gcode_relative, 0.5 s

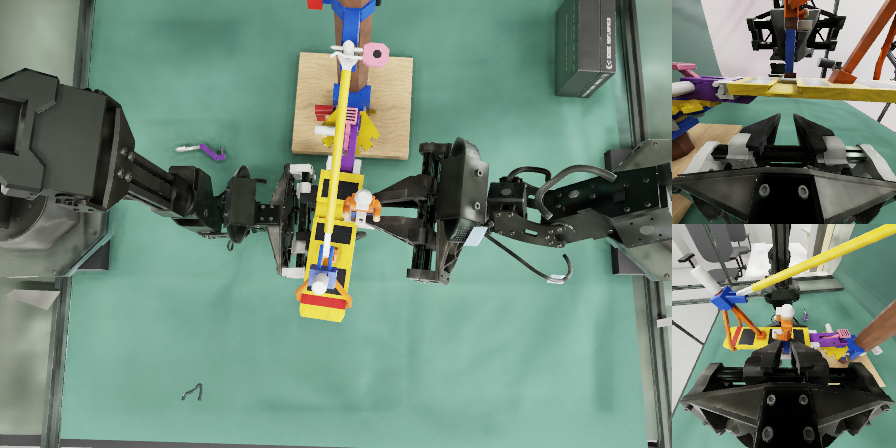R -31 -9 178, 11 92 -38, 99 -12 -1, 10. L -29 3 86, -4 -99 12, -100 4 2, 21. Camera -154 8 795, 17 3 -98, 1 -100 -3

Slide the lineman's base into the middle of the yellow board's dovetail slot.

T1 G91 G1 X0.5 Y-0.4 Z0.2 A-0.1 B-0.1 C-0.5 S25.0
T2 G91 G1 X0.0 Y0.0 Z0.0 A0.0 B0.0 C0.0 S21.5
